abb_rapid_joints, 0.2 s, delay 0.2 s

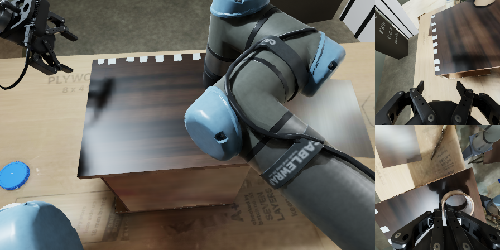R joints -48 -90 -82 -96 90 151, 457 -76 381, 0 0 -100, -95 32 0, 7. L joints -67 -104 -70 -94 58 121, 657 281 398, 21 -50 -84, -95 9 -29, 88. Camera 124 16 902, 51 -4 -86, -7 -100 0
T_ROB_R: MoveAbsJ [-48.3,-90.3,-82.1,-96.2,89.9,150.6], vmax, fine, tool0;
T_ROB_R: g_MoveTo 7.5;
T_ROB_L: MoveAbsJ [-67.3,-103.7,-70.3,-94.2,58.0,121.5], vmax, fine, tool0;
T_ROB_L: g_MoveTo 87.6;

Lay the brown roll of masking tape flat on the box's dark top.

T_ROB_R: MoveAbsJ [-48.4,-90.0,-83.0,-95.5,89.9,150.6], vmax, fine, tool0;
T_ROB_R: g_MoveTo 0.0;
